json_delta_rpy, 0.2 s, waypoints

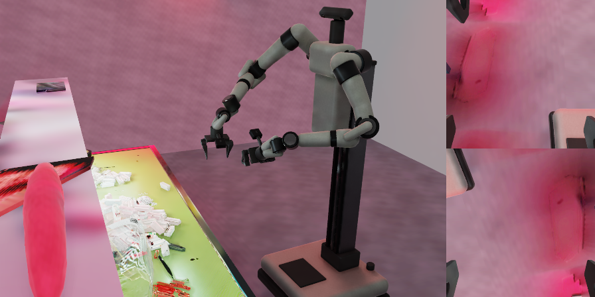R 507 -163 81, 0 0 -100, 97 -25 -1, 89. L 402 -28 93, -1 -82 -58, -100 0 0, 89. Base. Camera 1316 1604 825, -40 -85 -34, -90 43 0

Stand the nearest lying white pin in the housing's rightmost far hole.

{"right": {"position": {"x": -0.1, "y": -0.1, "z": -0.1}, "rotation": {"roll": 0.0, "pitch": 0.0, "yaw": -0.1}}, "left": {"position": {"x": 0.1, "y": 0.0, "z": 0.0}}, "base": {"forward": 9.9, "left": -2.0, "turn_left": 0.4}}
